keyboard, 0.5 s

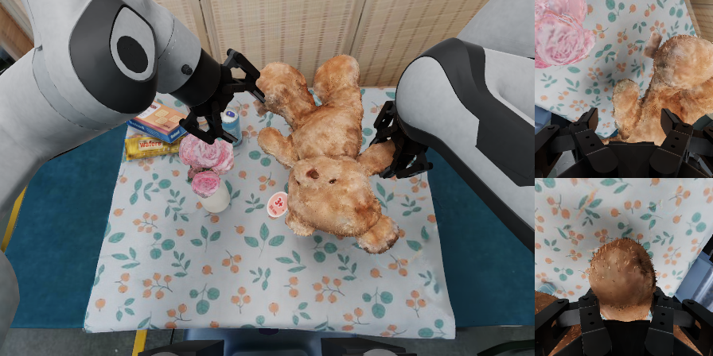R 200 544 271, -24 97 -7, 24 -1 -97, 47. L -48 464 311, 50 87 5, 59 -38 71, 72. Camera 880, -2 92 39, 100 2 0

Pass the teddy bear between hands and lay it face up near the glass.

R> x40
